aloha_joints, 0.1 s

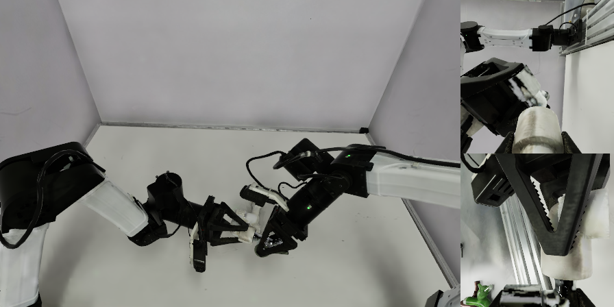R joints 50 89 66 -46 -38 -7, 139 -73 171, -28 61 -74, 81 -26 -52, 56. L joints -50 116 45 71 58 89, 170 -26 158, -31 -95 -2, -1 2 -100, 38. Camera -165 -2 682, 75 1 -66, 3 -100 2
[-0.876, 2.030, 0.785, 1.233, 1.020, 1.555, 0.40, 0.873, 1.546, 1.151, -0.800, -0.656, -0.114, 0.59]

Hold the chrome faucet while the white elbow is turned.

[-0.869, 2.025, 0.768, 1.254, 1.033, 1.718, 0.00, 0.875, 1.550, 1.150, -0.782, -0.674, -0.099, 0.16]
